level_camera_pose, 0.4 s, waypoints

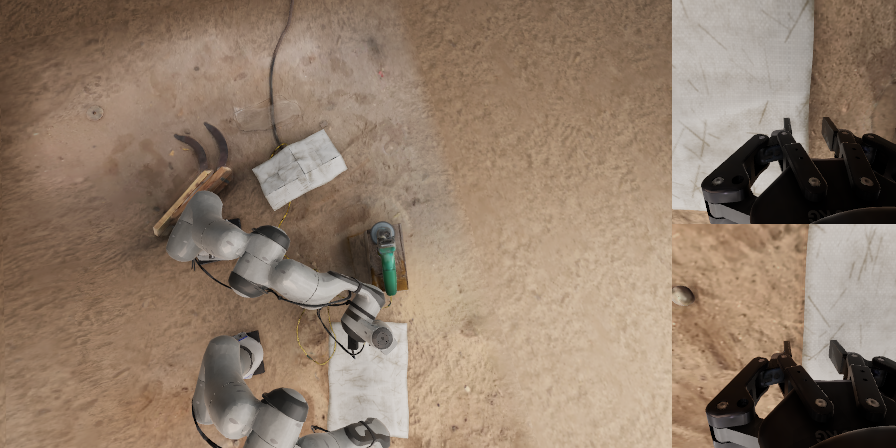R 124 1371 -599, -1 100 0, 4 0 100, 47. L 142 1367 -169, -1 100 0, 3 0 100, 39. Camera 1406, 0 98 19, 100 0 0
R531843100499600500504500600047 L535842208499600500503500600039

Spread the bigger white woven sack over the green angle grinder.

R530846100499600500505500600038 L536846208500600500504500600038
